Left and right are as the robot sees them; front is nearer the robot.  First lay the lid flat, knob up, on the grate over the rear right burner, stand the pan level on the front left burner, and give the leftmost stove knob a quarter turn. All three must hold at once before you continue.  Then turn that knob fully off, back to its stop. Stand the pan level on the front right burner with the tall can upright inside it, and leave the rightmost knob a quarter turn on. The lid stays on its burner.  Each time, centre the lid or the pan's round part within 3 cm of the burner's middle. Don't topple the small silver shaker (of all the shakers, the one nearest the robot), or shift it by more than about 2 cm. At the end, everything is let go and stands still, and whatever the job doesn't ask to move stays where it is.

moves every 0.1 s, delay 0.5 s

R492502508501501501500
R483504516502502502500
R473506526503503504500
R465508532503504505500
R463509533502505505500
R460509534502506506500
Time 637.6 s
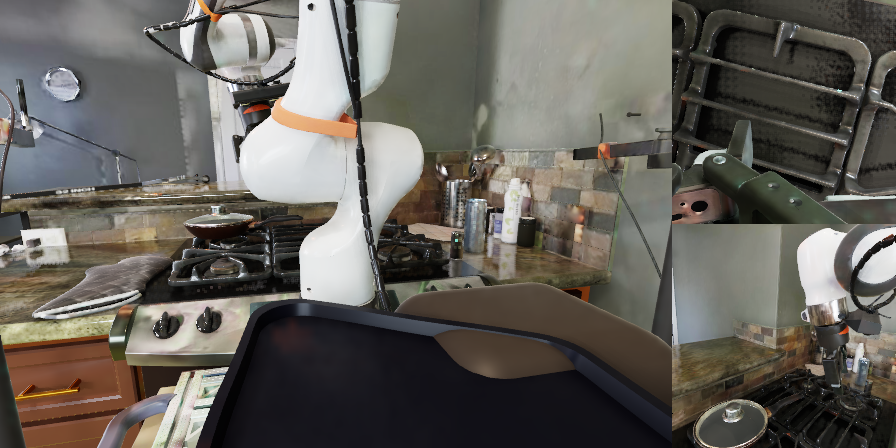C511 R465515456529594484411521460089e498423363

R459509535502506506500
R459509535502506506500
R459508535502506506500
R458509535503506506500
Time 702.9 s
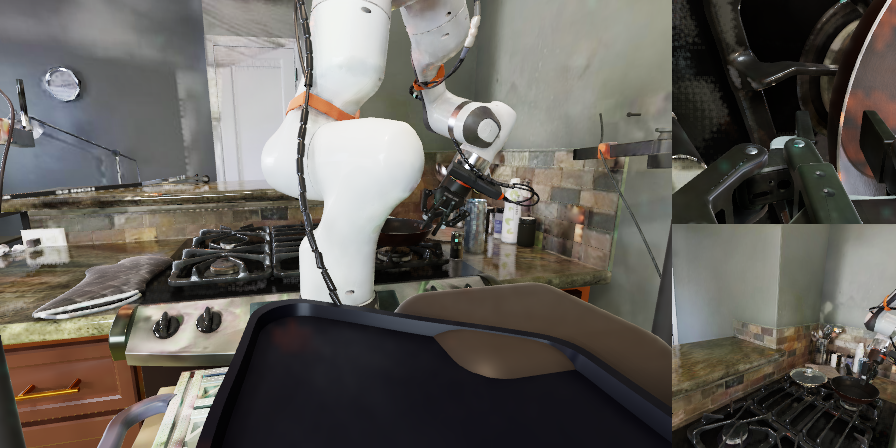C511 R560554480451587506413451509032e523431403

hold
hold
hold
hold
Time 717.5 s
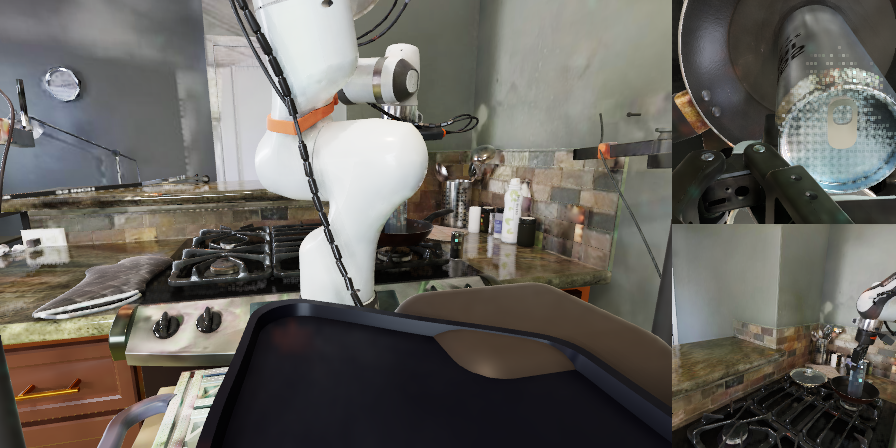C511 R538530482498599514402500483062e492423371

R500500500500500500527
R500500501500500500527
R500500501500500500524
R500499501500500500516
R500499501500500500507
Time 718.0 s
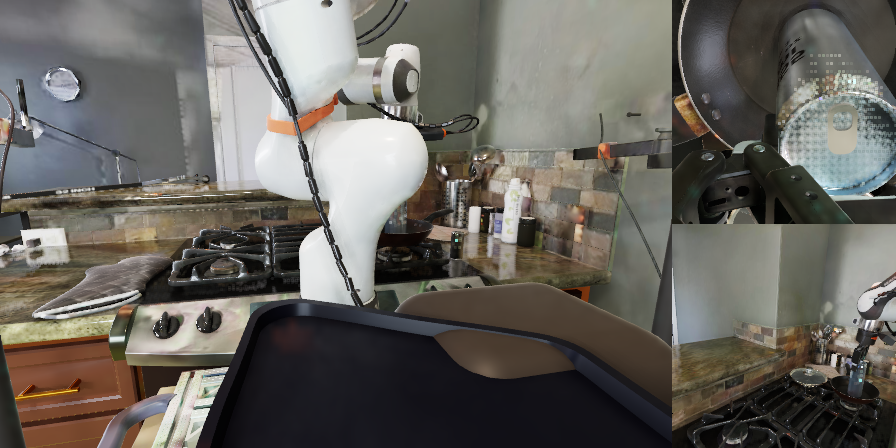C511 R538530482498599514402500483062e492423371

R500499500
R501499500
R501499500
hold
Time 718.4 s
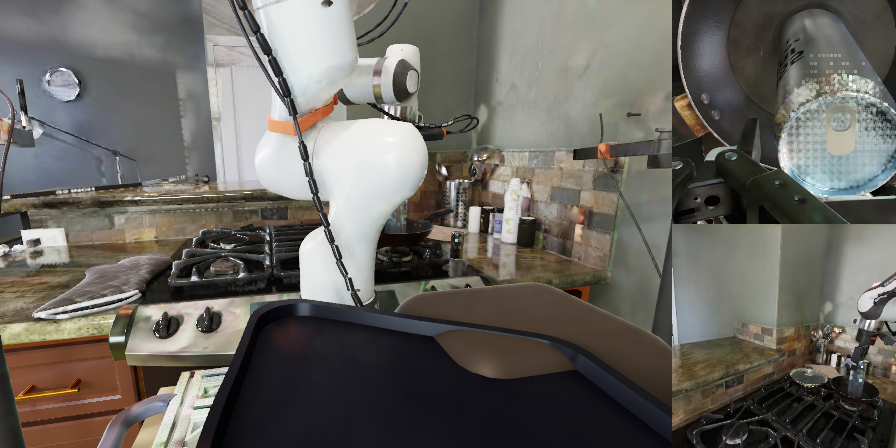C511 R538530482498599514402500483085e492423371

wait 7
R500488500
R500476499
R509470489501500501500
R518468478502500502500
R521474473502500502500
R524486468503500502500
R526497464504500502500
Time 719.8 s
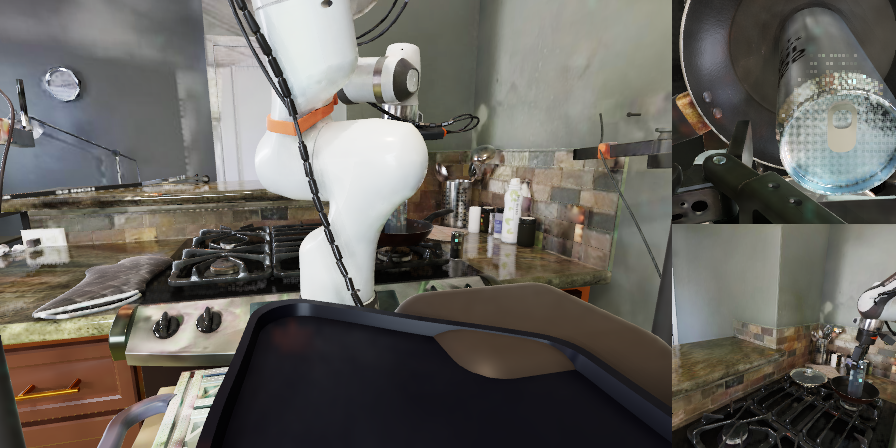C511 R538529482498599514402501483089e492423370

R528506460504500502500
R529512458505500502500
R529515458506500502500
R528517460506500501500
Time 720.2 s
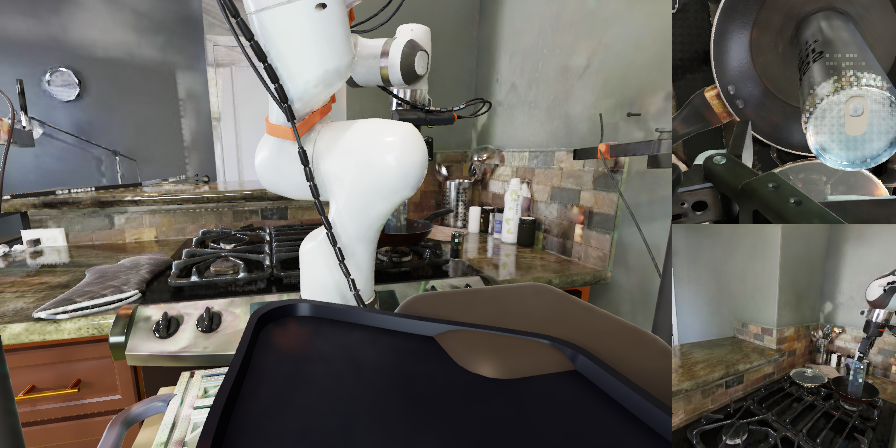C511 R543520478497598517402501482089e490423365

R525521461507500501462
R522525462507501500462
R520527463507501500464
R517531464507501500474
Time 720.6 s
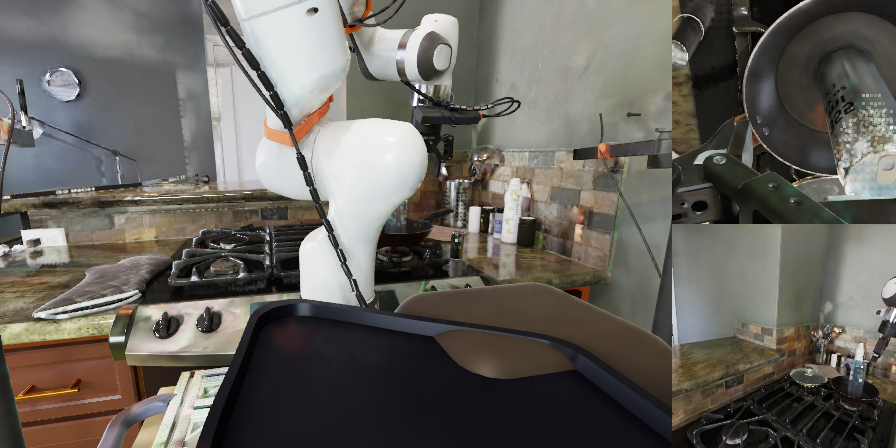C511 R552520468494597522402498482089e489424359

R514533465507501500483
R512535467507501500492
R511536467507501500500e507502490
R510537467506501500500
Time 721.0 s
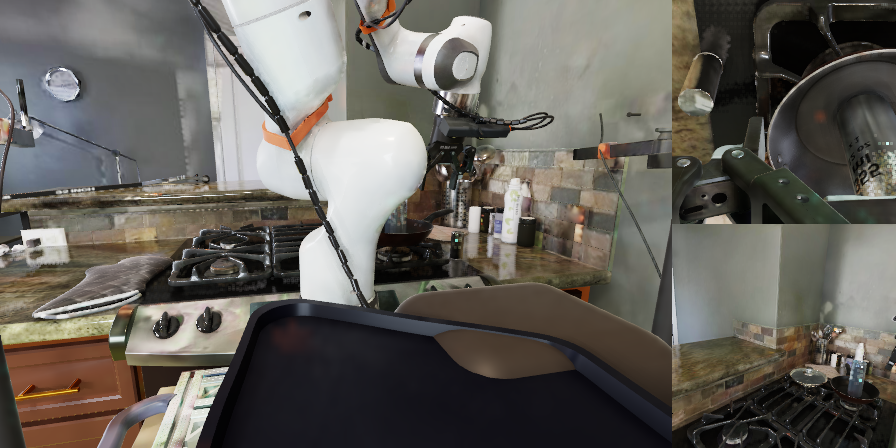C511 R560526457492596528402497481072e489425355

R509537469506501500500
R509538472506500501500
R509539473506500501500
R511540473506500501500
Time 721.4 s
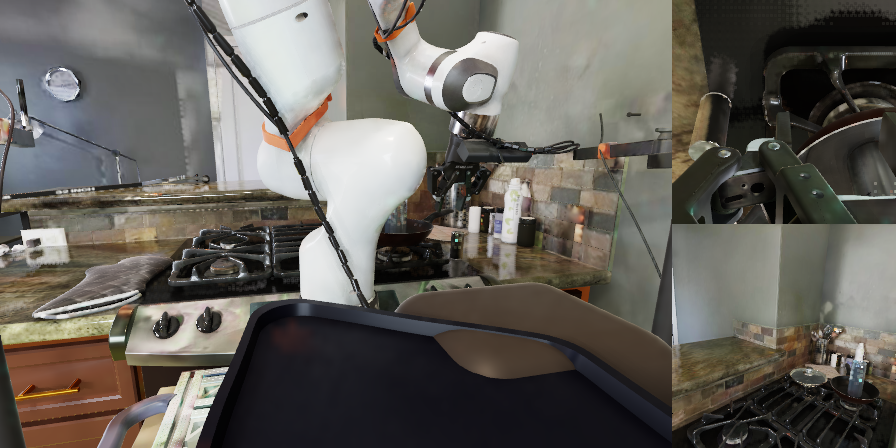C511 R564536447490593534402497481051e490426352

R512539474505500500500
R512535476503501500500
R512530479502501499500
R512525482
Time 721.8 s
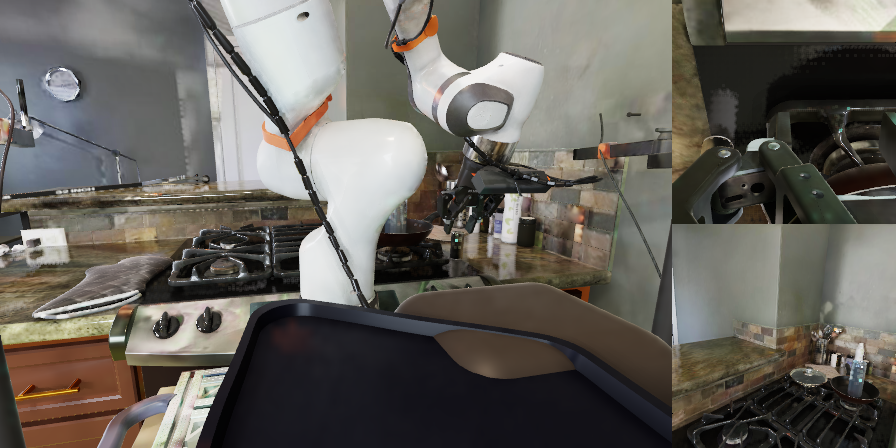C511 R566547438488590541402496480051e493426350

R511521485500500499500
R510518487500500499500
R511515489
R512512490
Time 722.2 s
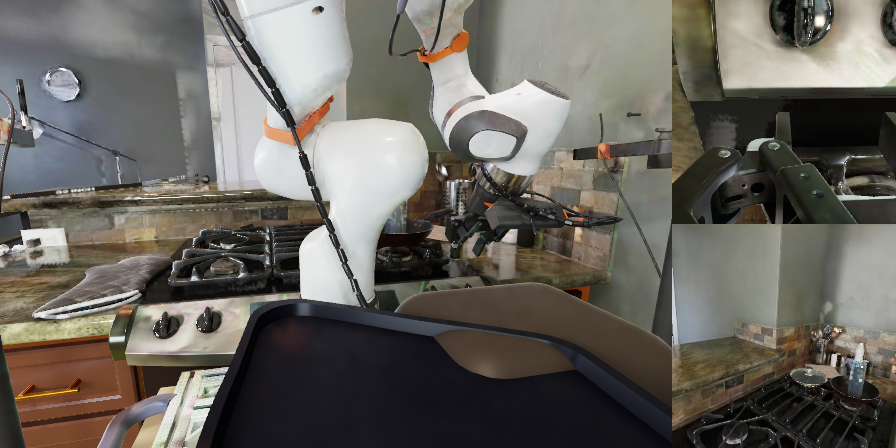C511 R568557430486587547402495480051e500426350

R513510491499501498500
R514509491
R514509491500501498500
R514507492
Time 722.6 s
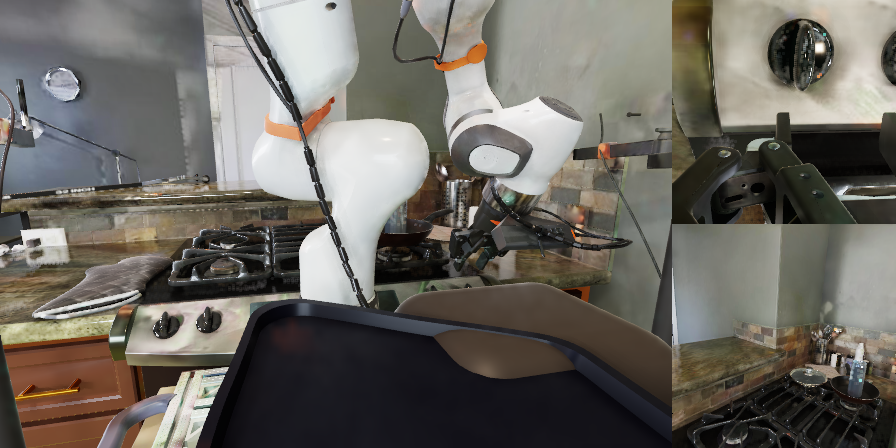C511 R568563426485586549402495479051e505426352

R514505493
R514503495498501498500e504497513
R513501496498501498500e503497512
R513501496498501498500
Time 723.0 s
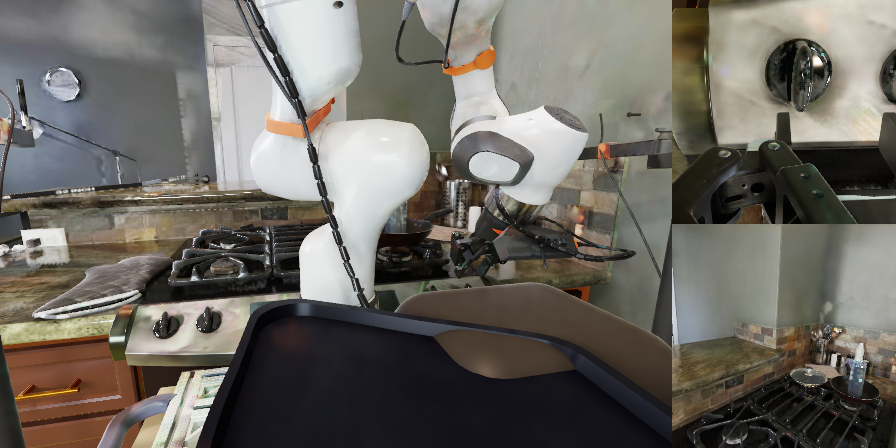C511 R568565425484585551402495479051e507426353

R511501496498501498500
R510500497
R506501498
R503501499
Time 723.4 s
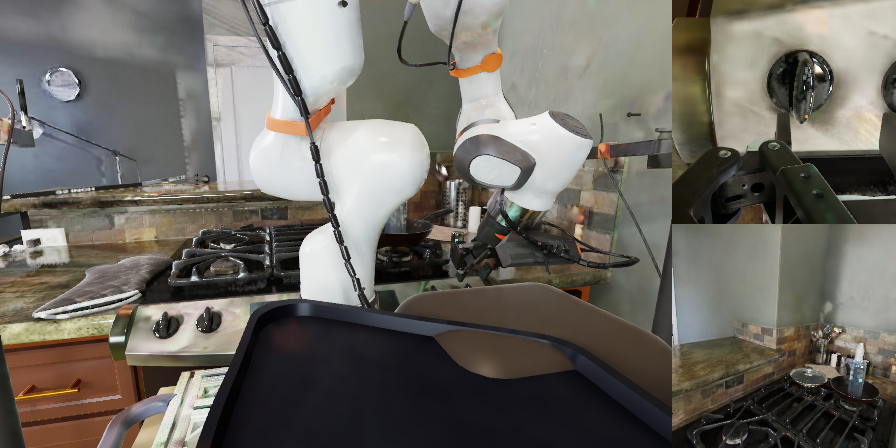C511 R568567424484584552402495479051e509425354

R501501498
R500500498
hold
hold
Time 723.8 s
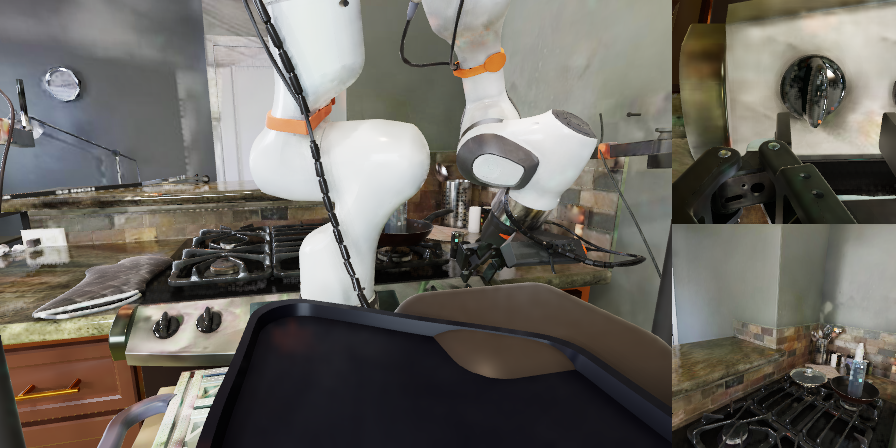C511 R571567423486585551402496480051e509425356

hold
hold
hold
R498499501
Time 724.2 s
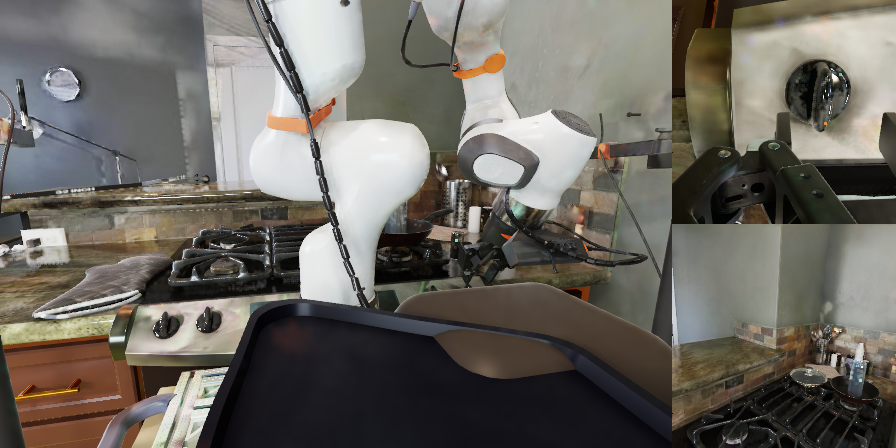C511 R571567423486586550402496480051e510425357

R498499501
R498499501
R497506506
R496512509
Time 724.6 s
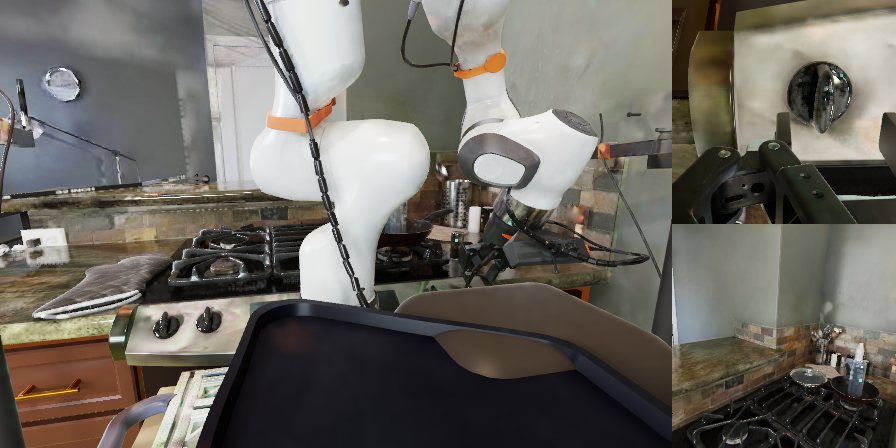C511 R572567422487586550402496480051e510425357

R496517511
R497518507
R500519504497499500500
R503516503497500500500
R506514503497500499500
R508513504497500499500
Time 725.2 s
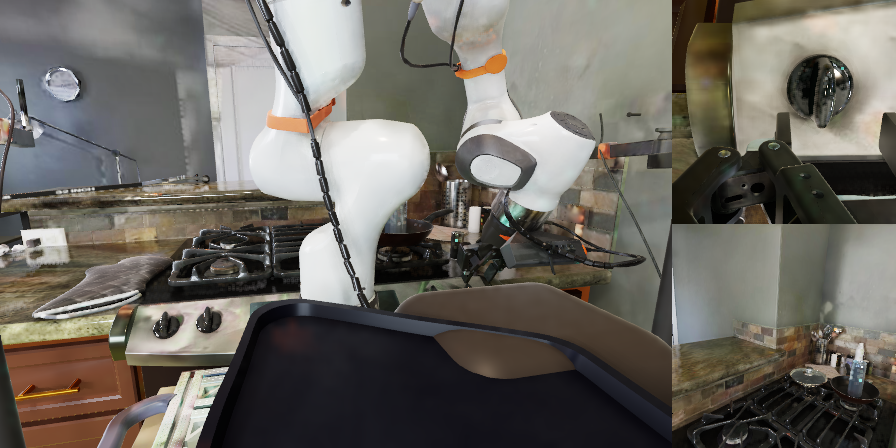C511 R571568424487584552402497481051e510425358

R509512504497500499500
R509512504497499499500
R509510503497499499500
R508507502
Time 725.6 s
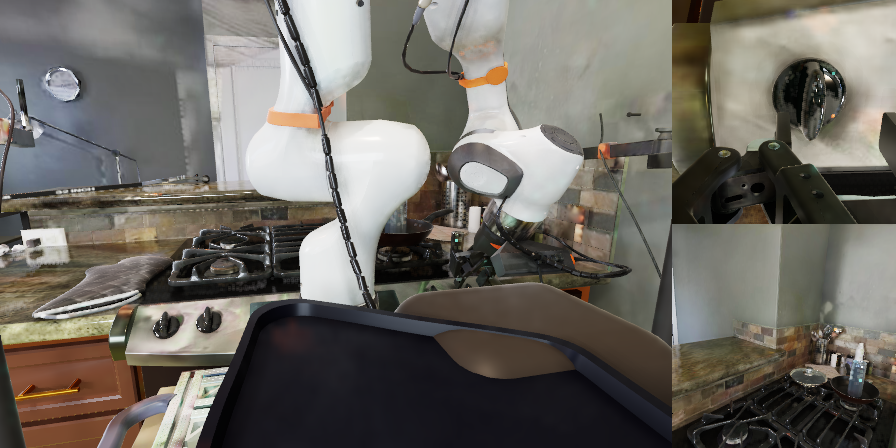C511 R568572427486584552402496480051e514425363

R508504502
R508501502500499500460
R508500502500500500460
R508499503500500500460
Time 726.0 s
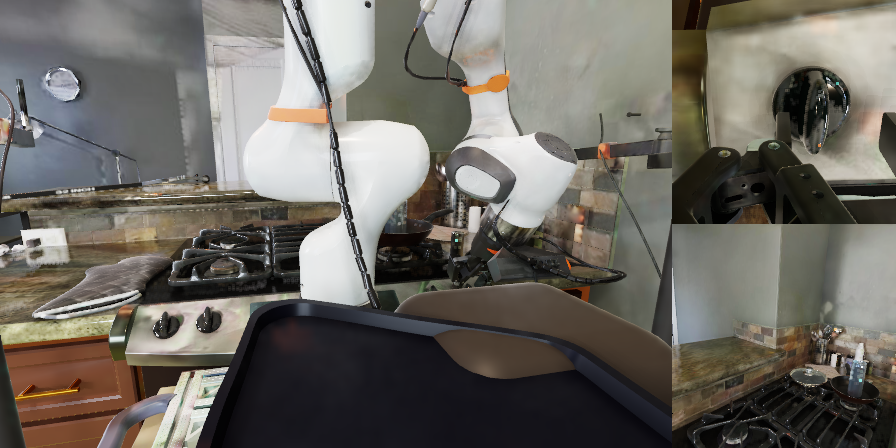C511 R568575428486585551402496481051e517424368

R506500502500500500461
R504500502500499500470
R501501501500499500480
R499500499500500500488e499500503
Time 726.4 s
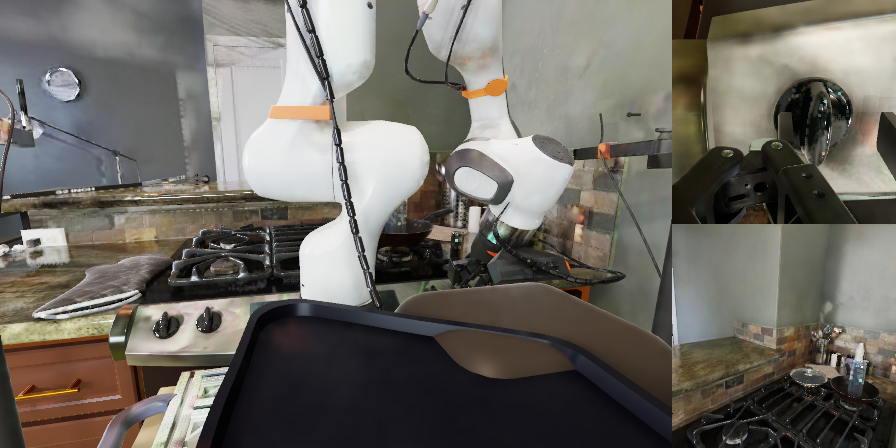C511 R568576428487586550402496480044e517424372

R499500499499500500488
R499500499499500500488
hold
hold
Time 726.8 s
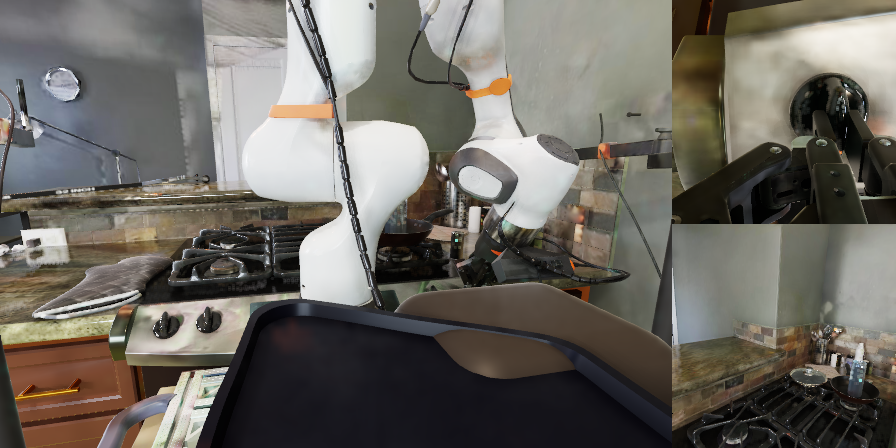C511 R570576428487585550402496480013e518424374

hold
hold
R499500499501490494490
R499500499503480489490
